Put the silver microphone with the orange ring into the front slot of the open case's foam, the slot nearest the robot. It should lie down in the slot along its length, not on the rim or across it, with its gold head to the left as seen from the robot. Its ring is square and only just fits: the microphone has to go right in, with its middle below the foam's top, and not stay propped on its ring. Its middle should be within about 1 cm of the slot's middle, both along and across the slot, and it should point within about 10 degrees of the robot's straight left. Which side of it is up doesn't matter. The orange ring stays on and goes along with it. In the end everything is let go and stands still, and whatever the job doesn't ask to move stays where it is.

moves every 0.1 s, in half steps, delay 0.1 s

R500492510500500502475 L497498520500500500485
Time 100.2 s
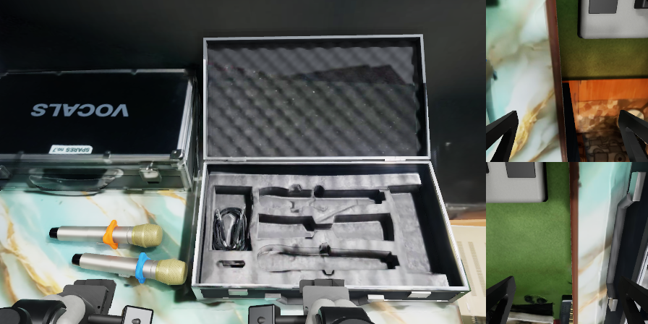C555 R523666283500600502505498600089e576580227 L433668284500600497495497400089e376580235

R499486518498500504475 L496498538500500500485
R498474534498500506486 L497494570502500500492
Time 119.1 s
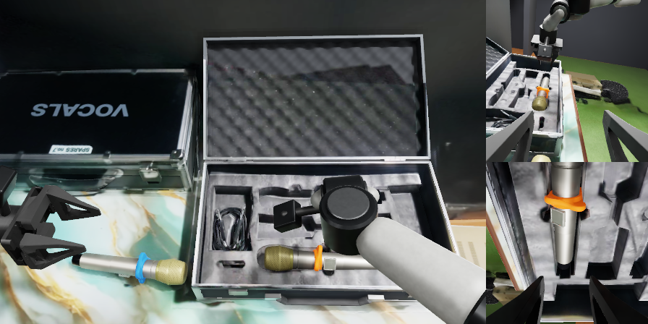C555 R538661322519598499504501600039e563581247 L438630313600504492493483402061e371605231

hold
hold
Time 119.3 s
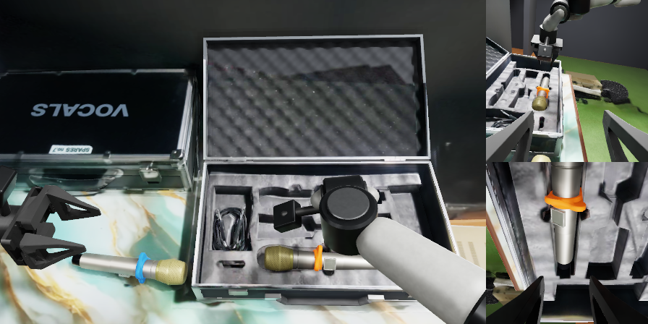C555 R538661322519598499504501600039e563581247 L438630313600504492493483402061e371605231

hold
hold
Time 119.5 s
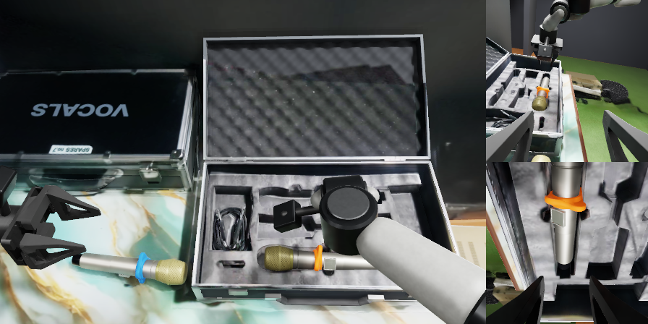C555 R538661322519598499504501600039e563581247 L438630313600504492493483402061e371605231

hold
hold
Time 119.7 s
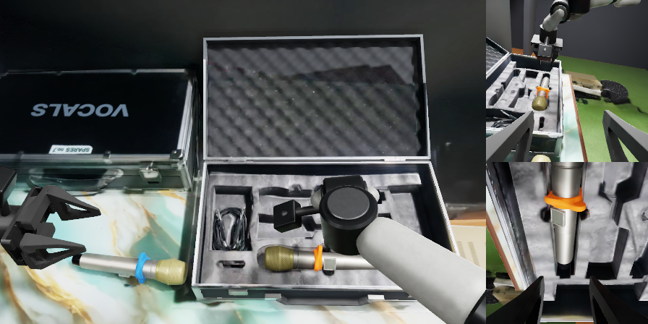C555 R538661322519598499504501600039e563581247 L438630313600504492493483402061e371605231

hold
hold
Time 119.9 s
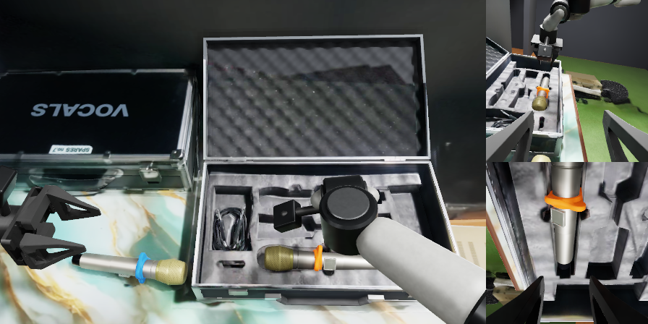C555 R538661322519598499504501600039e563581247 L438630313600504492493483402061e371605231

done
